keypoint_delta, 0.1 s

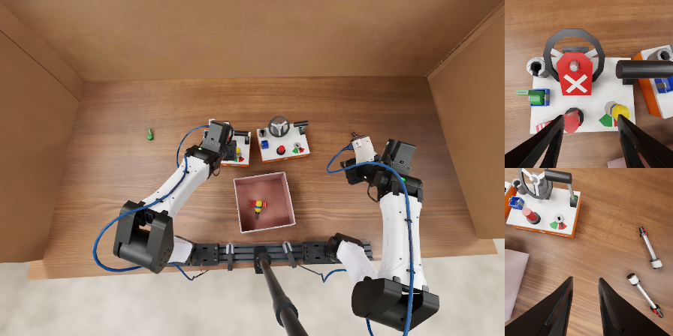R 312 712 249, -17 82 54, 95 0 31, 30. L -98 779 335, 8 85 52, 100 -6 -6, 59. Camera 899, 0 95 31, 100 0 0

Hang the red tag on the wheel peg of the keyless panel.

R500500500495500499504500502 L490512509494502503484494504
